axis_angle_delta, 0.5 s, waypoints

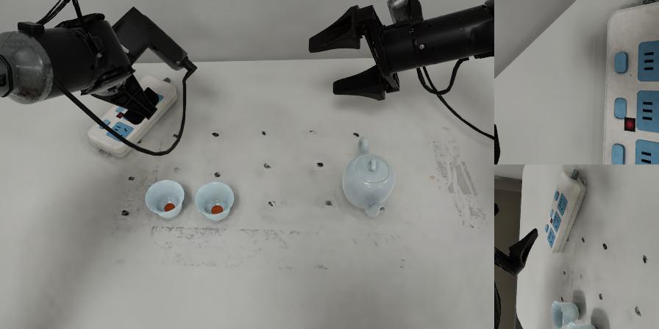R 512 -123 147, 20 87 -45, 12 -48 -87, 100. L 527 210 114, 63 27 -73, -37 -72 -59, 99. Camera 68 1 533, 58 0 -82, -2 -100 -1

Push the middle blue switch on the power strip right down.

right position: 0.0 0.0 0.0
left position: 0.1 -0.1 0.3; rotation: -0.49 -0.84 0.23 0.5; gripper: 9.9
